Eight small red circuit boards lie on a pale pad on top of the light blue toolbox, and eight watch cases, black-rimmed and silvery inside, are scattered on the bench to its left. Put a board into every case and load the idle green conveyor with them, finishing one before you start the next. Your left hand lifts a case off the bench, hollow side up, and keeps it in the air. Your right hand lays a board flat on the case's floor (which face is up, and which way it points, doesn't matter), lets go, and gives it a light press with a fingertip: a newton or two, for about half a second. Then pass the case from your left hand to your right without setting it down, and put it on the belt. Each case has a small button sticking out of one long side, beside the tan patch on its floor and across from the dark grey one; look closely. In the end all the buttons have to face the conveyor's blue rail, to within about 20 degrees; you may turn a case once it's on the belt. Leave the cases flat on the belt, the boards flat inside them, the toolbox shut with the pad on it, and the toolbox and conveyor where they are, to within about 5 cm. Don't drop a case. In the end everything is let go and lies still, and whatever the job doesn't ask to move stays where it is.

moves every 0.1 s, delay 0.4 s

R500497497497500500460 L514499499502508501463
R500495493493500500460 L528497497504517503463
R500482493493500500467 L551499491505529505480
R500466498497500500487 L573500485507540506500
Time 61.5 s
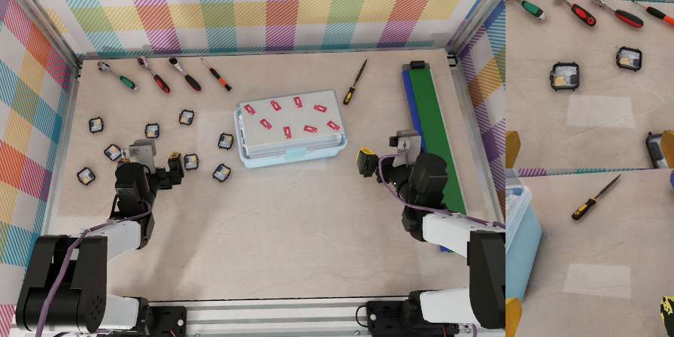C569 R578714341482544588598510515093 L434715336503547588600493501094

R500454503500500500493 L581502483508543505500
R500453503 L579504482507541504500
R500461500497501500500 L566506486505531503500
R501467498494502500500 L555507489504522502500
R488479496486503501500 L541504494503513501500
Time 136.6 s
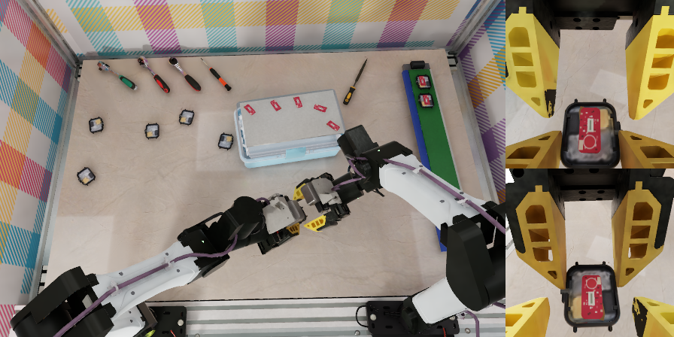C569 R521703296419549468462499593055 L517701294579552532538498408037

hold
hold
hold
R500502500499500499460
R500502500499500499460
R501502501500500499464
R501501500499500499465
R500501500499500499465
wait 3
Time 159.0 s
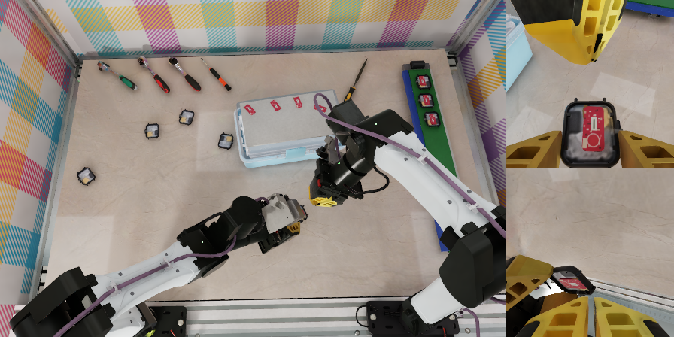C569 R531696297454584471589544486003 L517700294580550532538499408037

R492497506543462547540
R492498507546463546540
R492499507549464543533
R492500507552465541513
R492499506553465537507
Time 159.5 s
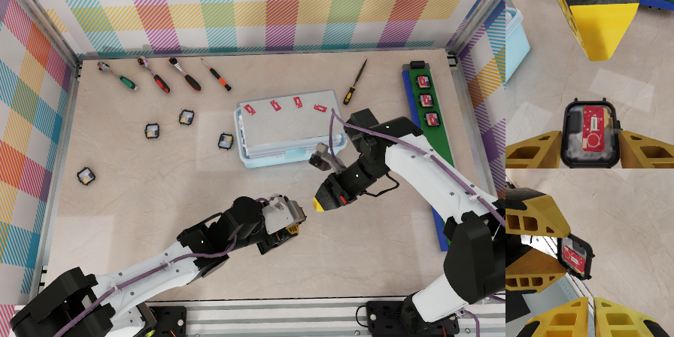C569 R532700295435568465552573544013 L517702293579552531538498408037

R492499505554466535500
R491498505548470530500
R490498503541474525500
R489495503529482519500
R488493502519488515500
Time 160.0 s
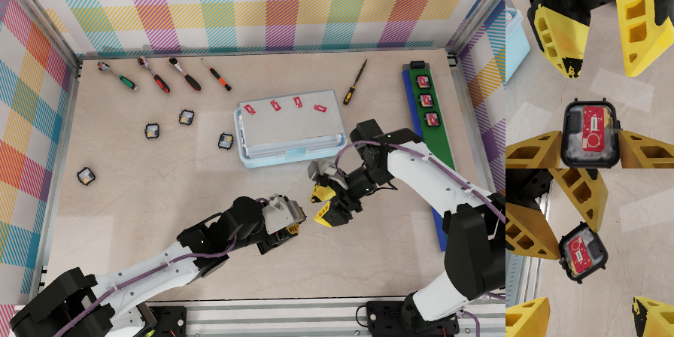C569 R530704297424556467494544589055 L517701293579552532538498408037

R485492499510494511500
R483491497504497509500
R483490496501499508500
R484487497500500508500
R487485497500501507500
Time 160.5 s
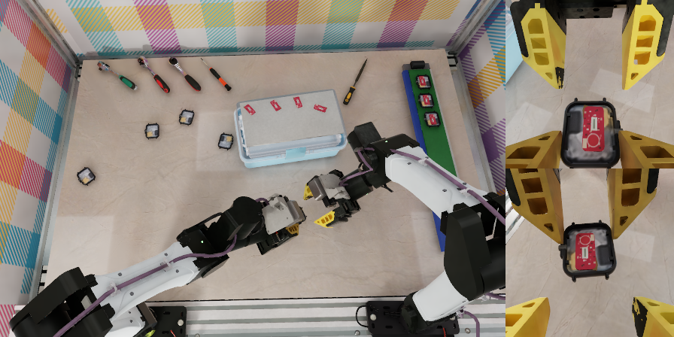C569 R528707299423555468464503593055 L517701293579552532538498407037

R489484496500500507500
R491483497500501507500
R493481499500501507500
R494481500500501507500
R495481501501501508500
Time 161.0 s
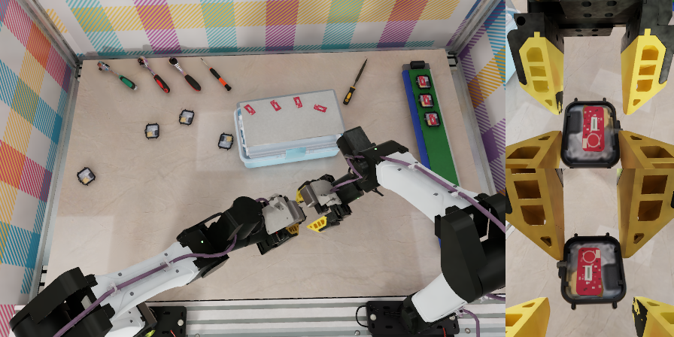C569 R524709296423555467461501592055 L517701293579552532538498407037

R495481501501500508500
R495481501501500508500
R496483500501500507500
R497487501501500505500
R498492501
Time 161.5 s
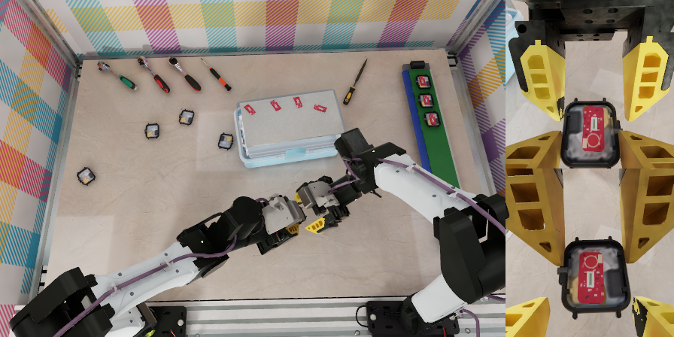C569 R523709296423555467461502592055 L517701293579552532538498407037

R499496501
R500498501
R501499502
hold
R500499501500500499460
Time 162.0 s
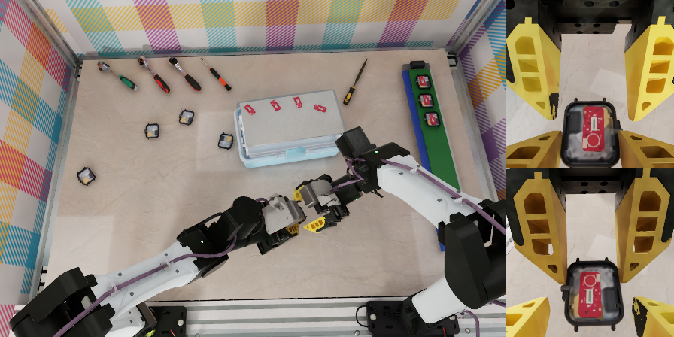C569 R521705296420550467461499592055 L517701293579552532538498407037

R500500499500500499460
R501501499499500499464
R501501500499500499465
R501501499499500499465
hold
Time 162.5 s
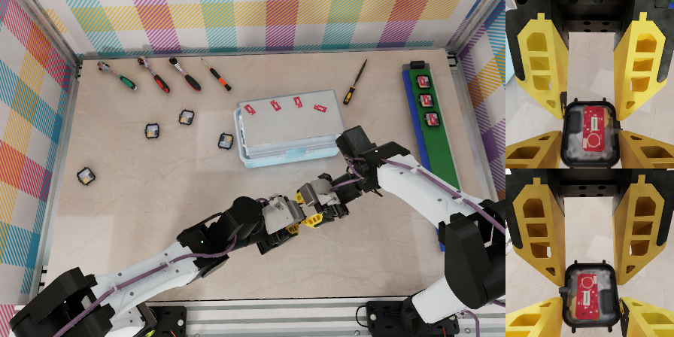C569 R521704296419549467461498592037 L517701294579552532538498408037

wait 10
L500501500500500500520
L500501499500501500520
R510501504 L491501494500501500518
R519502510 L481501489500502500500
R537504528503514499490 L466502494501501499500
R552509542503528498490 L456502503501499498500
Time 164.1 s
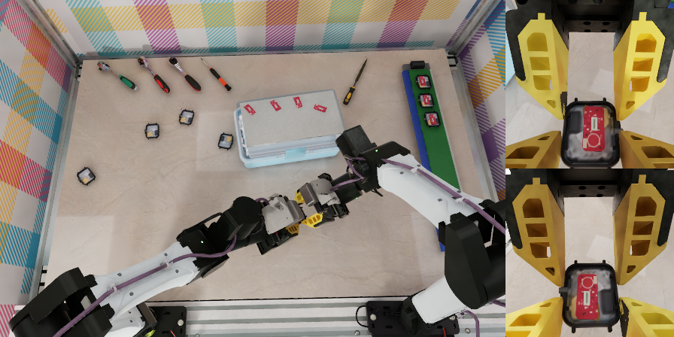C569 R521704296420549467461499592036 L517701294579552532538499408046

R565512547503539497490 L447507527502494497500
R570510549505545497490 L446511542502491497500
R571506553507547496490 L447514554503487496500
R572505557507548496490 L450513558504485496500
R575505559506549496490 L451518561504482496494
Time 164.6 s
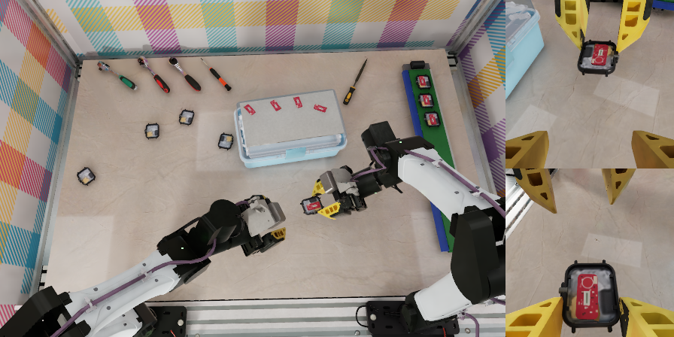C569 R534704303416550480479503598036 L506700295579549536541500409055

R578505559506550496490 L451518565504479496494
R581503558506551495490 L457521566504476496500
R584500558507553494490 L463521567504473496500
R586498557507553494490 L479520562503478497500
R589496556507554494490 L489519556501482498500
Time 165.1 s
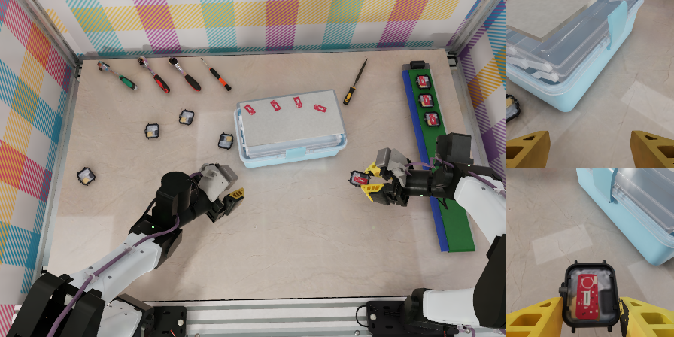C569 R565708318422554531540506591036 L482706318567546558565502424052

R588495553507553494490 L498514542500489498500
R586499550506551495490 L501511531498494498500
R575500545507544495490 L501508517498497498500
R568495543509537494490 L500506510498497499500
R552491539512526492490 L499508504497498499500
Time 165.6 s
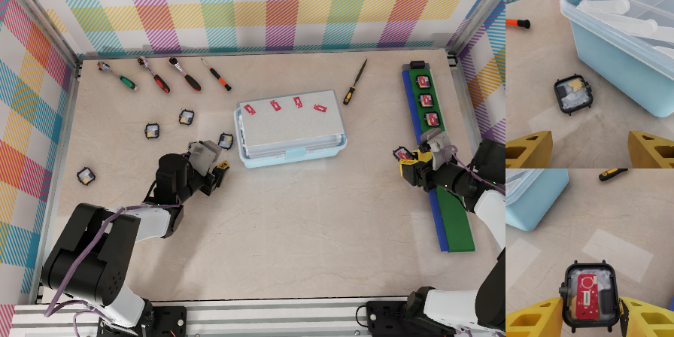C569 R594711333457560567587506550036 L472719339550547572582502442050

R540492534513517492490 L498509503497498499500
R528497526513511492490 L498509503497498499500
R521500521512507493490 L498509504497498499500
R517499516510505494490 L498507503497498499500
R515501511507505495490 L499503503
